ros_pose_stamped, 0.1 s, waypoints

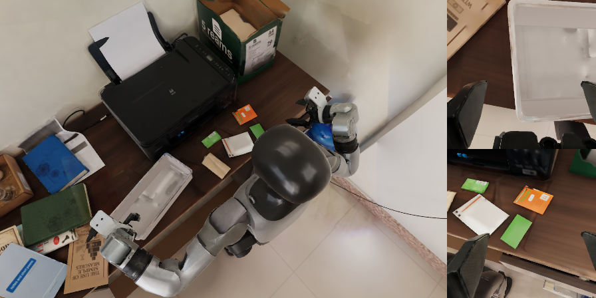R 174 -269 185, 75 34 -58, 40 -92 -2, 81. L 184 385 98, 42 0 -91, 31 -94 14, 81. Camera -69 200 896, 34 -25 -91, -58 -81 0
right_pose: {position: {x: 0.1739, y: -0.2690, z: 0.1852}, orientation: {x: -0.870, y: -0.175, z: -0.449, w: 0.104}}
right_gripper: {position: 0.0814}
left_pose: {position: {x: 0.1839, y: 0.3852, z: 0.0980}, orientation: {x: 0.962, y: 0.170, z: 0.211, w: 0.037}}
left_gripper: {position: 0.0814}

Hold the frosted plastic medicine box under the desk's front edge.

left_pose: {position: {x: 0.1772, y: 0.3976, z: 0.1012}, orientation: {x: 0.961, y: 0.201, z: 0.188, w: 0.016}}
